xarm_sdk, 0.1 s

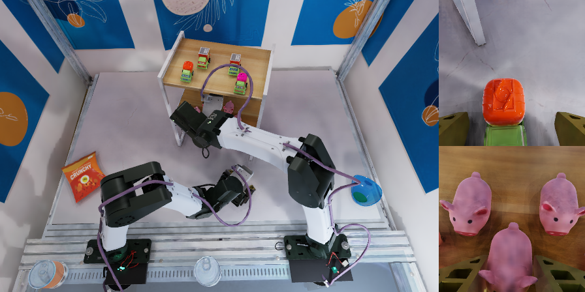R 376 3 182, 76 -15 -63, -18 -98 2, 32. L 222 -92 18, 60 -56 -57, -68 -73 0, 63. Camera -110 -11 850, 50 0 -87, -2 -100 -1
right.set_servo_cartesian([375.7, 3.0, 181.7, 178.3, -51.0, -9.0])
right.set_gripper_position(290)
left.set_servo_cartesian([221.9, -91.9, 18.1, -179.9, -55.3, -43.2])
left.set_gripper_position(577)

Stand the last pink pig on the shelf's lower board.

right.set_servo_cartesian([375.7, 2.2, 184.4, 178.4, -51.4, -9.1])
right.set_gripper_position(239)
left.set_servo_cartesian([222.0, -90.0, 17.2, -179.5, -54.9, -43.3])
left.set_gripper_position(586)
